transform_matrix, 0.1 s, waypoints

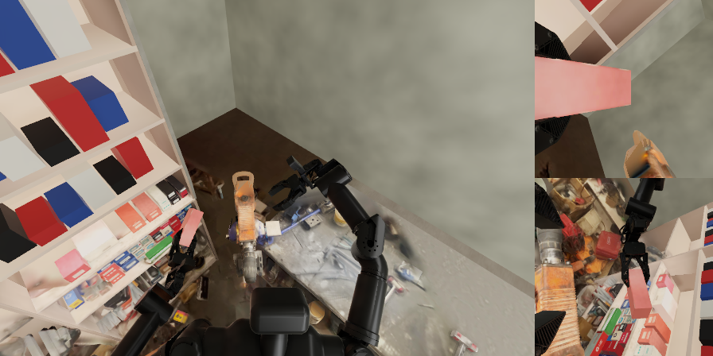R 519 35 369, -33 77 -55, 94 24 -23, 89. L 441 422 189, 100 7 -3, 4 -77 -64, 53. Camera -62 17 1206, 65 4 -76, 7 -100 1
right matrix: 0.045 0.944 -0.327 0.519 0.597 0.237 0.767 0.035 0.801 -0.230 -0.553 0.369; gripper: 0.089
left matrix: 0.065 0.035 0.997 0.441 -0.638 -0.767 0.069 0.422 0.768 -0.640 -0.027 0.189; gripper: 0.053

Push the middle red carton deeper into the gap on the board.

right matrix: 0.043 0.944 -0.328 0.519 0.601 0.238 0.763 0.036 0.798 -0.230 -0.557 0.369; gripper: 0.088
left matrix: 0.088 0.063 0.994 0.439 -0.599 -0.794 0.103 0.432 0.796 -0.605 -0.032 0.183; gripper: 0.014
